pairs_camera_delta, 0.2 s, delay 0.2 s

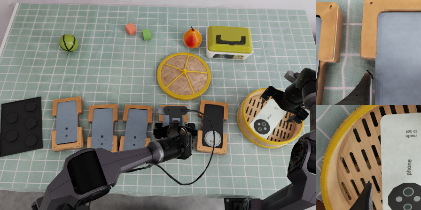R 420 16 856, 2 34 94, 74 63 -24, 97. L 57 80 874, -1 -12 99, 100 2 1, 84. Camera 872, 1 -40 -91

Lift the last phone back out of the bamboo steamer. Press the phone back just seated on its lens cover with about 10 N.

R: position x=+1 y=+19 z=+41 rotation rx=-3.4 ry=-1.6 rz=+0.3 grip=+1 | L: position x=+0 y=+4 z=-12 rotation rx=-2.4 ry=+0.0 rz=+0.0 grip=-3
